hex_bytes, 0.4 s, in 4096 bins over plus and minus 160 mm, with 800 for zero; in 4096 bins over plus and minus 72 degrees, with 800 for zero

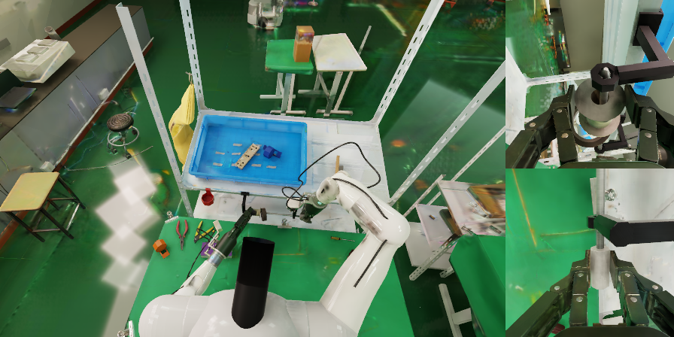R 265 1064 613, -7 97 25, 11 -24 96, 20. L 19 1078 643, 57 -16 81, -4 -99 -17, 52. Camera 1281, 2 76 65, 100 -3 0

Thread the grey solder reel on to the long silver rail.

87480A80B80B807804FFF800800800800800800E12
